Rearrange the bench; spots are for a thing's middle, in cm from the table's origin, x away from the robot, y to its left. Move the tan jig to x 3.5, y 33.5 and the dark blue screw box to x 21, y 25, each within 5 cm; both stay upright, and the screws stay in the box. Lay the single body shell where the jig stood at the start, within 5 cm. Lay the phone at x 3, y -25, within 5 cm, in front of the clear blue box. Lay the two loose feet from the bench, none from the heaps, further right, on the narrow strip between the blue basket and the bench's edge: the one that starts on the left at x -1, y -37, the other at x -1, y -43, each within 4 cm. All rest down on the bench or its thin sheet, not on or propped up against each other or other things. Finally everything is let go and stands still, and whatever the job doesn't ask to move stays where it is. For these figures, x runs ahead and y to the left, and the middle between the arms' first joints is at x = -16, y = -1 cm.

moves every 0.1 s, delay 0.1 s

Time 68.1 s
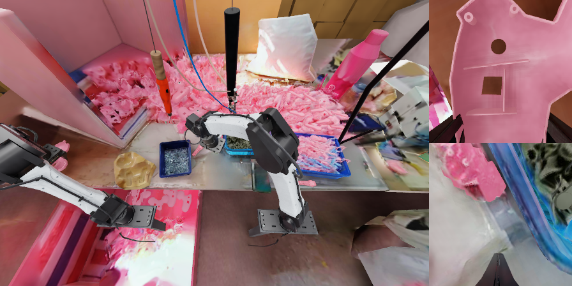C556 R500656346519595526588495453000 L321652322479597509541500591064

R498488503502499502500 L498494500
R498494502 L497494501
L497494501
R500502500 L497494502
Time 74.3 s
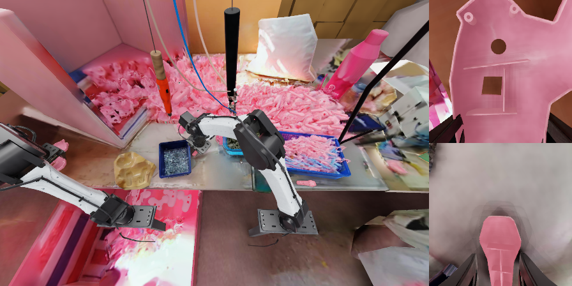C556 R476664348484597517579523443033 L321650322478597510541500591064

R501500499500500499490
R501500499500500499490
R502499500500500499490
R502499500500500499490
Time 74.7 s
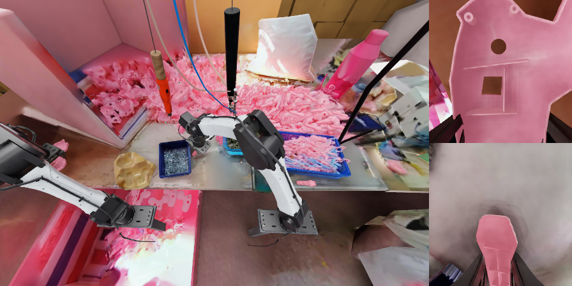C556 R476664348483597516579523443024 L321650322478597510541500591064

R501499500500500500495
R500499501501500500495
R505487501501500500495
R510476501501500500505
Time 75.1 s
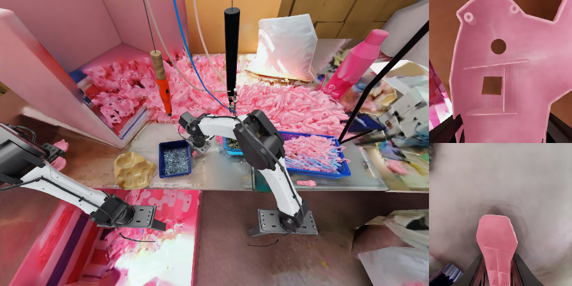C556 R476664348483597516579523443024 L321650322478597510541500591064

R524459500
R536442499
R530445501
R519457503502500502500
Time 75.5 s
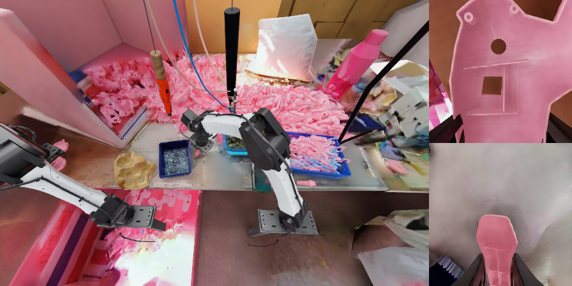C556 R483655348485597516579522443024 L321650322478597510541500591064

R508477500
R504489496
R502489497
R501489499
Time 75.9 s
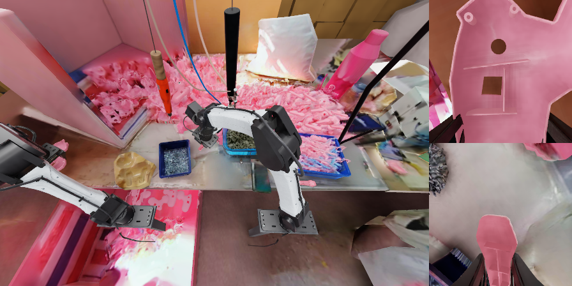C556 R485652348485598516579521443024 L321650322478597510541500591064

R500489500
R499488501
R499488502
R498490502502500502500
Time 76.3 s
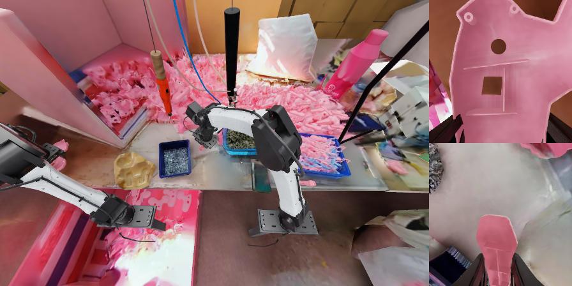C556 R485651348485598515580521443024 L321650322478597510541500591064

R498492503
R499497502
hold
hold
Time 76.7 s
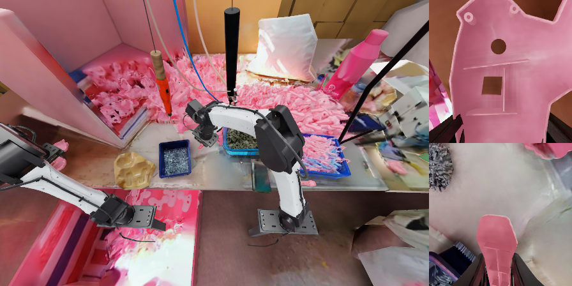C556 R485649348484597516579523444024 L321650322478597510541500591064

hold
R505500495500502500500 L512497496500505500500
R509498490500503500500 L524493491500509500500
R515498484500505500500 L537490487500514499500
R517498481500507500500 L544483485501517500500
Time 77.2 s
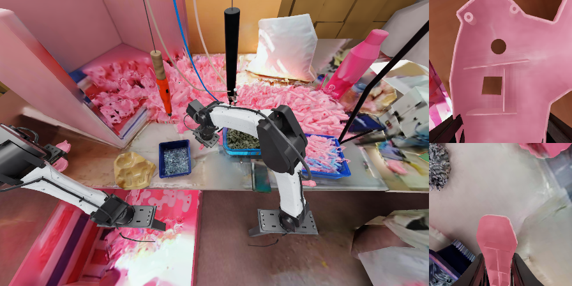C556 R487648346484597517579523443024 L326651319480597510546500589064

R515499483500507500500 L541481488502517501500
R515501483500507499500 L544485489501518500500
R516502483500507499500 L547490491500519499500
R518503482500508498500 L550493491499519498500
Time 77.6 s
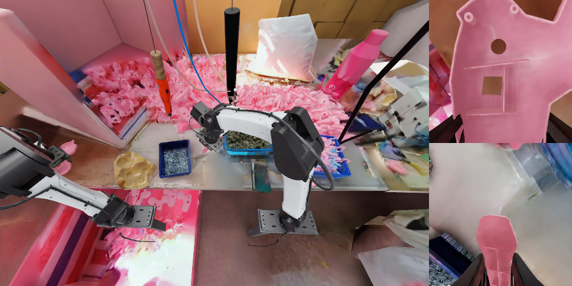C556 R492646340483597517576524439024 L337645315479597515559500581064

R519501481500508498500 L553493493500520498500
R519500481500508498500 L554493496500521498500
R520501480500508498500 L555494496500521498500
R523502480500509498500 L555496497500522498500
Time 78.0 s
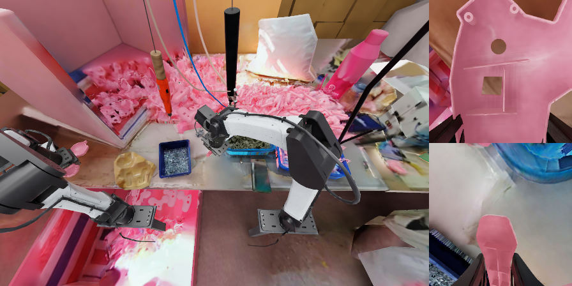C556 R497644334484597518572523435024 L351642313482597519573501569064

R524503480500510498500 L556498498499521498500
R525504480500510498500 L556500498499521497500
R525504481500510497500 L556501499499521497500
R527504482499511497500 L556502498499520497500
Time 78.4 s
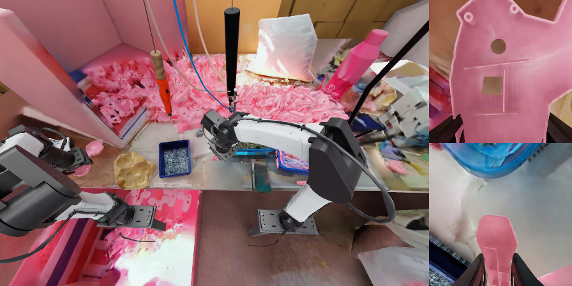C556 R504642327485597519567524429024 L365640313485596522585501552064

R528505483499511497500 L555502498498519497500
R533506481499512496500 L554502498498519496500
R537507480498513496500 L554503497498518496500
R534508483498512496500 L546504495498515496500
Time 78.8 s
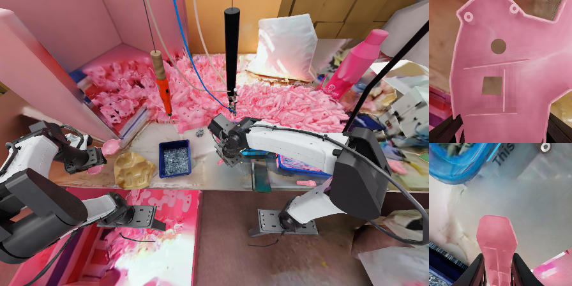C556 R512641321486597520560525424024 L380639315490596525594502533064

R538508484498513495500 L546505493498514497500
R544510484497515495500 L546504493497514497500
R538510487497512495500 L537505493497510497500
R540510487497513495500 L534505492497509498500
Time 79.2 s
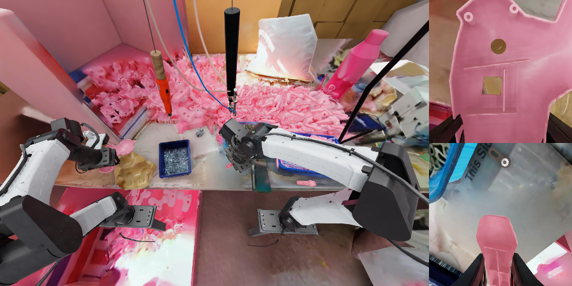C556 R522640316488597521551524418024 L394638316496596527599501514064

R542511488497514495500 L532506491497508498500
R538512489496512494500 L529506491497508499500
R541512489496513494500 L529505491497507499500
R543512489496513495500 L530505492496508499500
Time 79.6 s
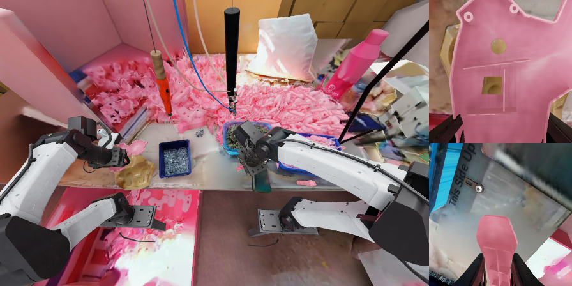C556 R531640314490597522542524412024 L403637316499596528600500504064

R539513489496512495500 L525505492496506499500
R539512487496511495500 L526505492497507500500
R539512487495511495500 L528504493498507500500
R543514486495512495500 L536503494498511500500
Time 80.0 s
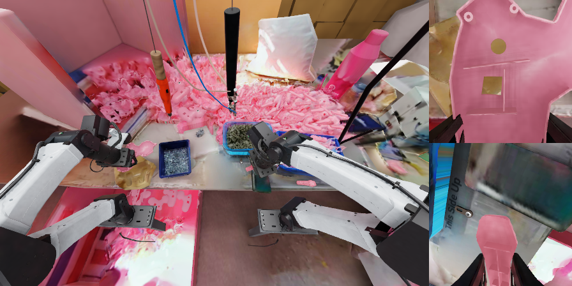C556 R543641312494597523529524408024 L412637316503596526600499492064

R543513485494511495500 L537502494498511500500
R538513485494509495500 L537501496498511501500
R535513485494507496500 L537500498499511501500
R531513485493506497500 L539497502501512501500
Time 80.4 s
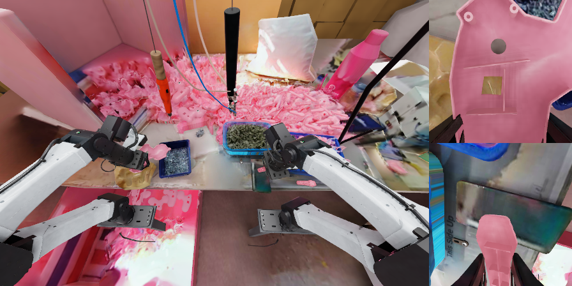C556 R556642310499597524516524404024 L426638314508597523596498473064

R528512485493505497500 L540496504501512501500
R519511487493503498500 L530496504502509500500
R515512487494502498500 L531494505503509500500
R515512488494502499500 L534495505503510500500
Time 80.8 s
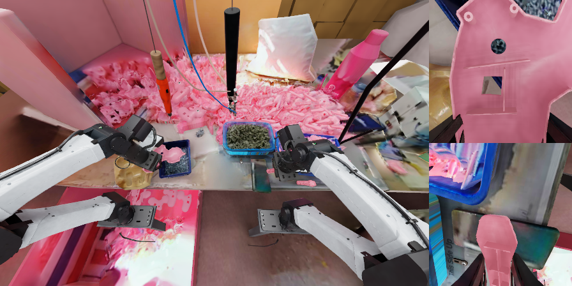C556 R563642308501597523510523403024 L438638315511597520592498460064

R516511488494503499500 L539496505502513500500
R517511488494503499500 L541496505502514500500
R515511488494503499500 L541496505503514499500
R515512488494503499500 L543496504503515499500
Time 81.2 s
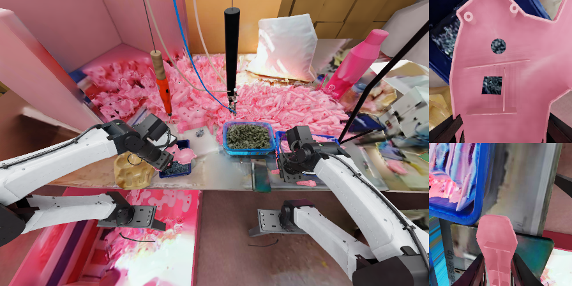C556 R568643307503597523504523403024 L451637315513597518583499445064

R514513489494503500500 L544498503502515499500
R514515489494503500500 L545499502502515499500
R513516489494502500500 L546501501502515499500
R508514491495501500500 L534500500502512499500
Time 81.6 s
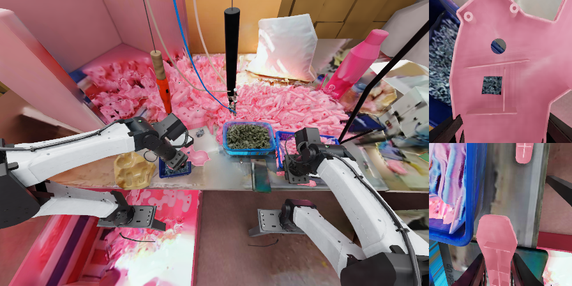C556 R573645305505598520499520402024 L466638316516597516574499433064

R506518494496500500500 L533504497502510499500
R505523495497500501500 L534507495501510499500
R507528495497502501500 L541512492501511499500
R505523497 L533509495501508499500
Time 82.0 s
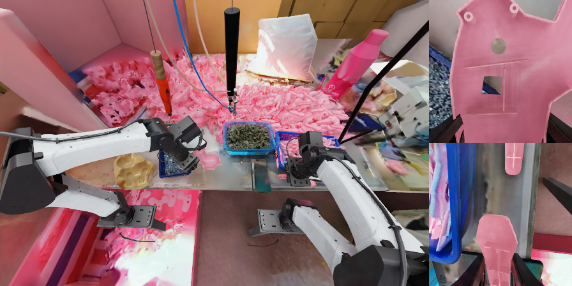C556 R576649303505598519497519402024 L476641315518597514566499425064

R502520499 L530513493501505499500
R501519501 L530517491502503498500
R500522499 L534523488
R500519498 L527519490
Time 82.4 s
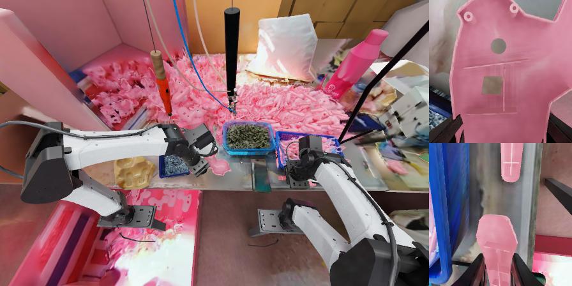C556 R576653304505598520497520402024 L486646311519597513561499421064

R500518498 L519521495
R500516498 L513521499502499499500
R500517496 L511524499
R500514496 L505523497
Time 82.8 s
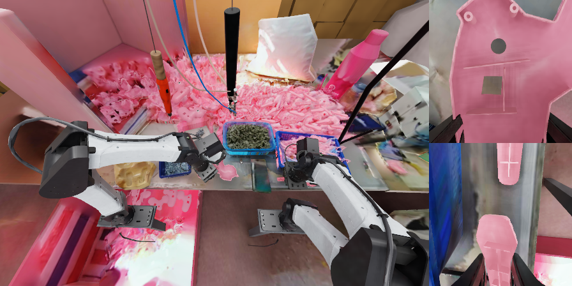C556 R576657304505598519497519402024 L492652310521597514561498421064

R500514496 L501521495
R499513496 L498518496
R499514495497500500500 L497518497
R499513494497500500500 L496517496
